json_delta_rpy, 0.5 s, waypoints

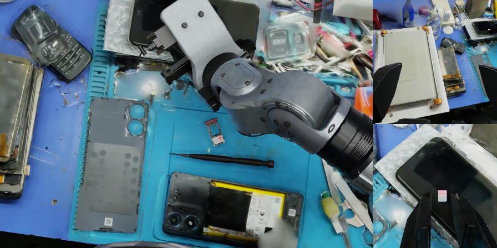R 323 -5 56, 52 42 -74, 58 -81 -5, 19. L 150 288 272, 77 -27 -58, -32 -95 2, 82. Camera 147 -5 860, 9 -1 -100, 2 -100 1

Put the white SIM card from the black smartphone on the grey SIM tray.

{"right": {"position": {"x": -0.5, "y": -0.8, "z": -1.2}, "rotation": {"roll": -0.1, "pitch": 0.4, "yaw": 0.3}, "grip": 0.05}}
